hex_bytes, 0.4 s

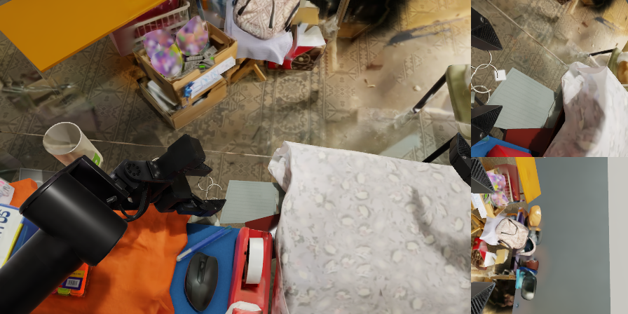R 404 500 277, -18 26 95, 98 -1 18, 103. L -46 714 242, 57 78 25, 41 0 -91, 72. Camera 750, 0 91 40, 100 0 0

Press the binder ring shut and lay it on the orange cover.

8008008008008008000007878088597C67DE8426C7
